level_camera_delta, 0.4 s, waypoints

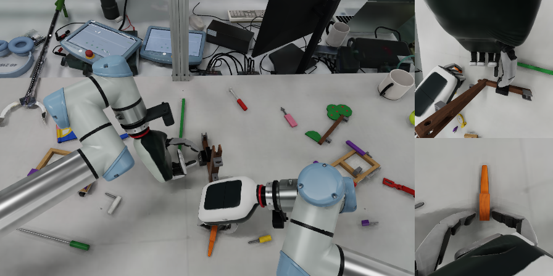R 56 791 183, -3 99 -14, -98 -1 20, 26, tips 26 107 204, 29 147 205, 11 102 144, -14 105 142, -31 108 141. L -4 744 393, 89 39 23, -17 76 -63, 30, tips -29 99 211, -32 142 212, -15 98 148, 10 103 143, 26 109 141. Camera 804, 4 85 52, 100 -4 0

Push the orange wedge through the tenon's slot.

R498502499500500500474t498504498i500494498 L500500500500500500506i500500500r500500500
